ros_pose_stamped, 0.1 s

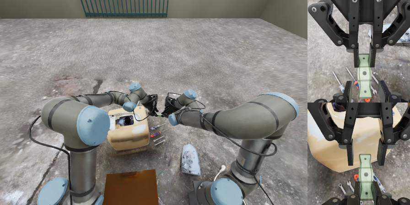R 528 -133 372, 8 54 -84, 99 -14 0, 21. L 535 -83 380, -8 -54 -84, -99 13 1, 42. Camera -57 -34 1191, 66 -2 -75, 0 -100 3
right_pose: {position: {x: 0.5284, y: -0.1331, z: 0.3723}, orientation: {x: -0.723, y: -0.631, z: -0.213, w: 0.185}}
right_gripper: {position: 0.0212}
left_pose: {position: {x: 0.5353, y: -0.0827, z: 0.3800}, orientation: {x: 0.632, y: -0.720, z: 0.186, w: 0.219}}
left_gripper: {position: 0.0423}

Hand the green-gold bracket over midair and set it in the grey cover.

right_pose: {position: {x: 0.5284, y: -0.1330, z: 0.3725}, orientation: {x: -0.723, y: -0.631, z: -0.213, w: 0.185}}
right_gripper: {position: 0.0003}
left_pose: {position: {x: 0.5362, y: -0.0799, z: 0.3859}, orientation: {x: 0.632, y: -0.720, z: 0.186, w: 0.219}}
left_gripper: {position: 0.0425}
